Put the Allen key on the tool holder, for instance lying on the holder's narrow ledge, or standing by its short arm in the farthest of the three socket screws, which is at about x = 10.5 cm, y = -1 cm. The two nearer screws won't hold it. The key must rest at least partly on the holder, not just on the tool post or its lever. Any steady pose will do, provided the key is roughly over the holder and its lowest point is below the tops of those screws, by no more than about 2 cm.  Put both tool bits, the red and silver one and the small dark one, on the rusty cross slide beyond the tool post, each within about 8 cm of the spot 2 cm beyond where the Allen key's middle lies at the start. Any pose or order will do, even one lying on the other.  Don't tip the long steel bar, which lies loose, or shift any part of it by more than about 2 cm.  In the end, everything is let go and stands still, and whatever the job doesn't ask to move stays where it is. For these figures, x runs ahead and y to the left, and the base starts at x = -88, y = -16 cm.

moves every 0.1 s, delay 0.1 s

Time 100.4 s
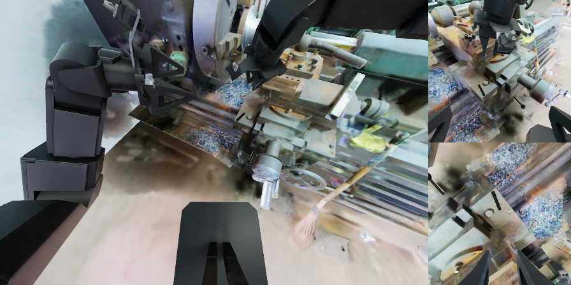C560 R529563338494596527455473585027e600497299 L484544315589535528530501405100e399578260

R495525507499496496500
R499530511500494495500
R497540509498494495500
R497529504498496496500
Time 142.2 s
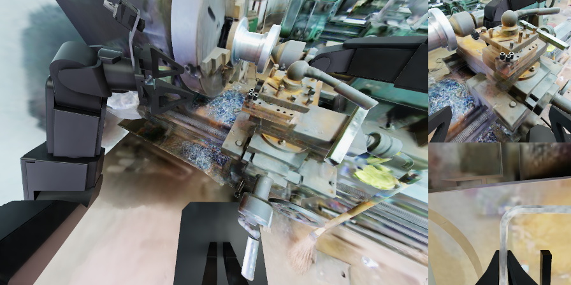C560 R574596359481598504556508583008e612515296 L482544320590535527529501404100e397578266

R502487500e508498493
R499495498
R500500496
R501500496
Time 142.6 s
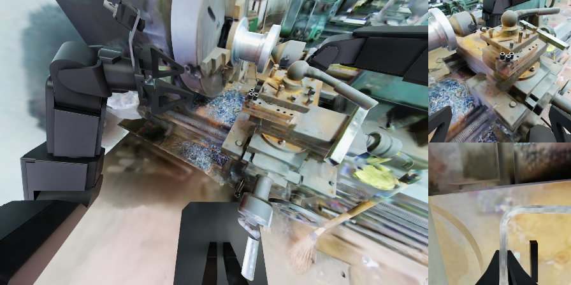C560 R574591361480598506556507582008e613513295 L482544320590535527529501404100e397578266

R502500496
R501500496
R502499496
R502499496
R502499497
R502500497
R502499497
R502500497
R515482490500493500494
R528466483500486500494
R534448490503489500494
R527440497504493501494
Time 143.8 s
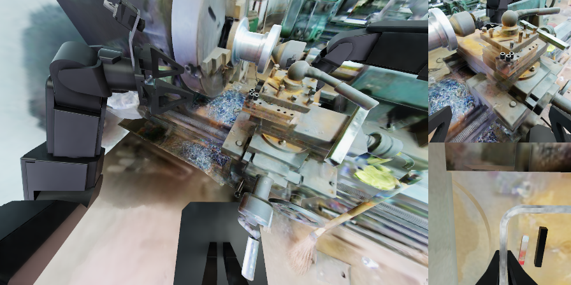C560 R580585355480598500543509590008e616510291 L482544320590535527529501404100e397578266

R511439500503497503494
R505439503504501503494
R504437503504501504494
R504437500503501504494
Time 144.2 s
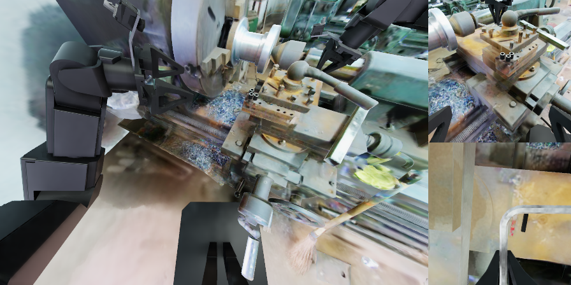C560 R583562354476597501538508592008e619500286 L482544320590535527529501404100e397578266

R502440499504501503494
R498441497504501504494
R485451486505503502494e504466479
R472462477506504499494e506465474
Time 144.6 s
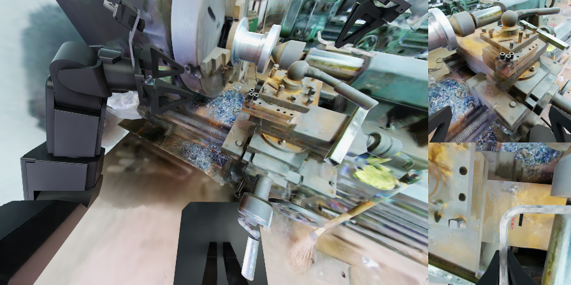C560 R581540354471595506541507591008e620491281 L482544320590535527529501404100e397578266

R466479467504499497494
R465494469503498498494
R468498470503499498494
R481496479503498499494
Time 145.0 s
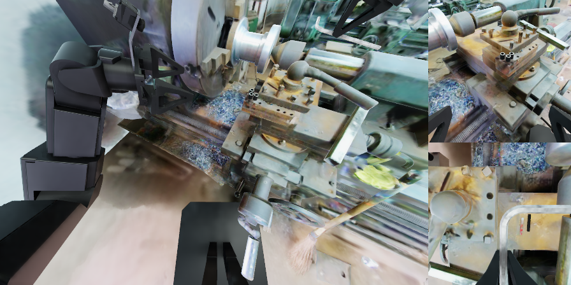C560 R569534346473596512547502588008e622483275 L482544320590535527529501404100e397578266

R481495479503498498494e500487490
R478496479504502498494e499486490
R470495471504500497494
R477497478502497499494
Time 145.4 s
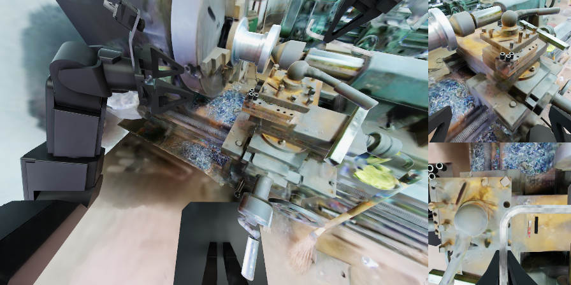C560 R561533340476596516551498586008e622479272 L482544320590535527529501404100e397578266

R478497479502497498494
R473496480504501498494
R464495472504498497494
R475497478503496497494
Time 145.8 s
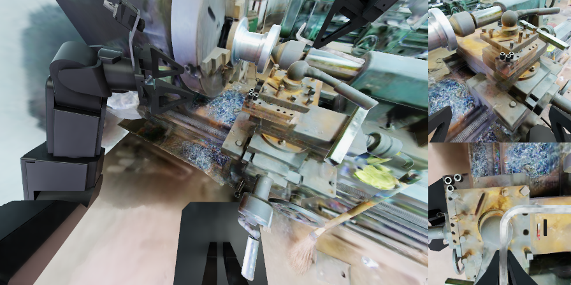C560 R552534333478596520554495584008e620477272 L482544320590535527529501404100e397578266

R476496479503497498494
R474495479504501499494
R465495471504498498494
R475496477502497498494
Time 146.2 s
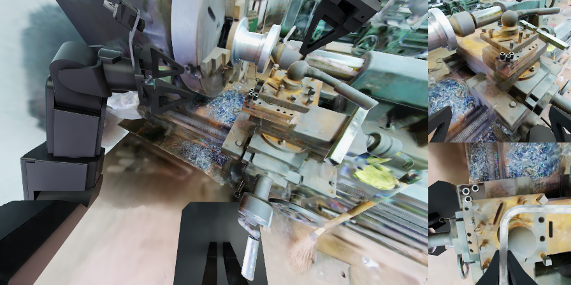C560 R543534328481595524557490582008e617473273 L482544320590535527529501404100e397578266

R480506481502497498494
R479515485503501499494
R475521479501498497494
R483529483499496497494e487509521
